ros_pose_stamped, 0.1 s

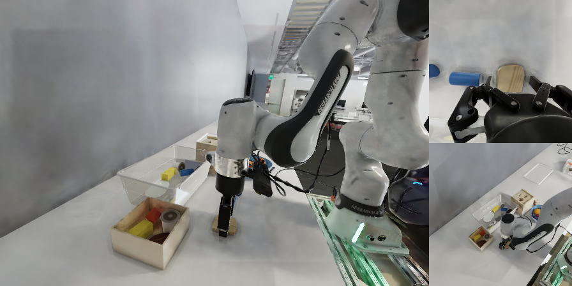R 410 220 9, 0 0 -100, -7 100 0, 88. Camera 358 622 366, 24 -93 -28, -96 -27 8
pose: {position: {x: 0.4103, y: 0.2196, z: 0.0085}, orientation: {x: 0.034, y: -0.999, z: 0.002, w: 0.001}}
gripper: {position: 0.0876}

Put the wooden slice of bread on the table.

pose: {position: {x: 0.4098, y: 0.2197, z: 0.0305}, orientation: {x: 0.034, y: -0.999, z: 0.002, w: 0.001}}
